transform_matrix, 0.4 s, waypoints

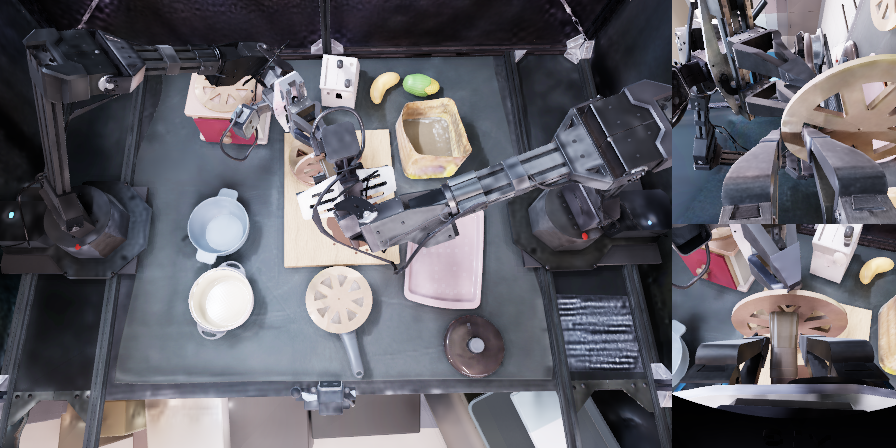R 37 -10 185, 70 24 -67, 31 -95 -2, 24. L 83 0 201, -85 -52 0, 0 0 -100, 16. Camera -282 -15 874, 32 0 -95, -2 -100 -1
right matrix: 0.642 0.307 0.703 0.037 0.191 -0.952 0.241 -0.010 0.743 -0.021 -0.669 0.185; gripper: 0.024
left matrix: -0.522 -0.003 -0.853 0.083 0.853 -0.002 -0.522 0.000 0.000 -1.000 0.004 0.201; gripper: 0.016

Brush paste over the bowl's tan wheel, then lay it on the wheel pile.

right matrix: 0.639 0.314 0.703 0.037 0.202 -0.950 0.240 -0.013 0.743 -0.012 -0.670 0.183; gripper: 0.000
left matrix: -0.517 0.006 -0.856 0.082 0.856 0.002 -0.517 0.000 -0.002 -1.000 -0.006 0.201; gripper: 0.000
